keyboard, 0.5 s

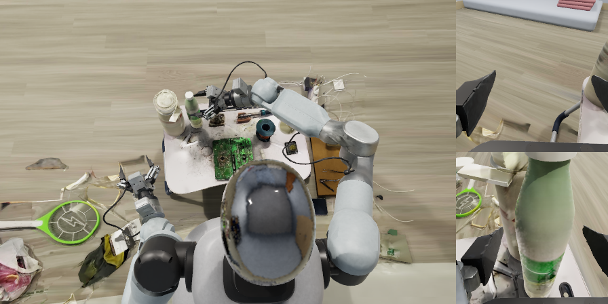R -149 1098 574, -91 42 6, 6 0 100, 79. L -348 1075 344, -42 26 87, 90 0 43, 92. Camera 1513, -1 94 33, 100 1 0

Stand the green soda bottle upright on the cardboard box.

R> f1
